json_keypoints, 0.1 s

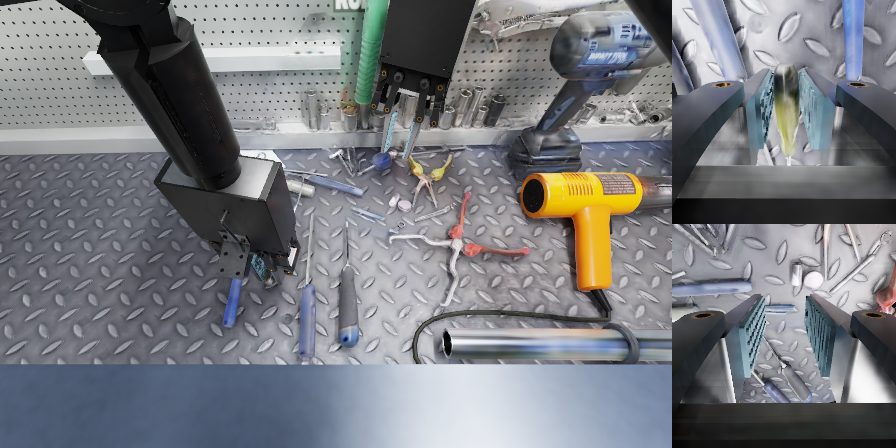R 490 -91 121, -22 11 -97, -45 -89 0, 27. L 306 91 66, 8 -2 -100, 21 98 0, 18. Base. Head 0 55. Camera 112 0 452, 57 1 -82, 0 -100 -1
{"right": {"points": [516.3, -103.3, 237.6, 500.9, -69.5, 121.1, 479.5, -111.7, 121.2]}, "left": {"points": [296.5, 93.2, 185.5, 310.1, 109.5, 65.9, 302.0, 72.8, 65.9]}, "base": [0.0, 0.0, 0.000], "head": [-0.001, 0.961]}

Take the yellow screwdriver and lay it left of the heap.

{"right": {"points": [517.6, -105.2, 228.5, 501.6, -71.6, 112.0, 480.0, -114.5, 112.4]}, "left": {"points": [285.7, 92.9, 186.4, 296.5, 101.1, 66.7, 294.4, 81.3, 66.8]}, "base": [-0.1, 0.0, 0.000], "head": [0.000, 0.959]}
